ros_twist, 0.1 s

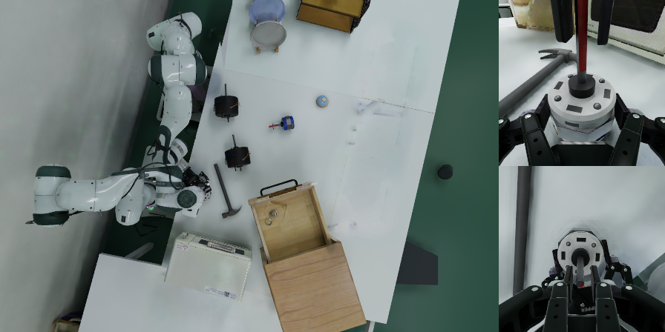R 288 -310 115, -1 1 -100, -72 -69 1, 23. L 296 -315 28, 80 -55 -25, -57 -82 0, 76. Camera 503 -193 1554, -1 5 -100, 97 25 0

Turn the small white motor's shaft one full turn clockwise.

right_twist: {linear: {x: 0.000, y: 0.000, z: 0.000}, angular: {x: 0.02, y: 0.00, z: -0.05}}
right_gripper: {position: 0.020}
left_twist: {linear: {x: 0.000, y: 0.000, z: 0.000}, angular: {x: 0.00, y: 0.00, z: 0.00}}
left_gripper: {position: 0.036}
